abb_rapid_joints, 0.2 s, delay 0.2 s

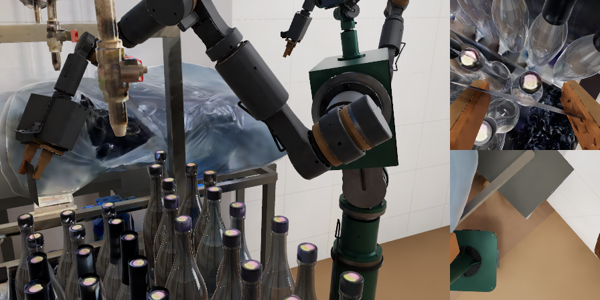R joints 107 43 100 99 -48 75 13, 327 -492 449, 37 3 -93, 2 -100 -2, 72. L joints -66 76 75 -86 -120 68 -107, 616 532 308, 14 55 -83, 97 -24 1, 38. Base. Head 34 40. Camera -1 1135 606, 32 -89 -31, -94 -34 0
T_ROB_R: MoveAbsJ [107.0,43.5,100.2,99.2,-48.0,74.8,13.1], vmax, fine, tool0;
T_ROB_R: g_MoveTo 71.9;
T_ROB_L: MoveAbsJ [-65.6,75.7,74.8,-86.1,-119.6,68.2,-107.5], vmax, fine, tool0;
T_ROB_L: g_MoveTo 37.6;
Set_base [0.0,0.0,0.0];
Set_head [34.3,40.0];

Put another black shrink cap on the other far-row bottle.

T_ROB_L: MoveAbsJ [-64.8,75.1,75.0,-84.9,-119.0,67.5,-106.5], vmax, fine, tool0;
T_ROB_L: g_MoveTo 32.1;
Set_base [-0.1,-0.2,0.0];
Set_head [34.2,40.0];
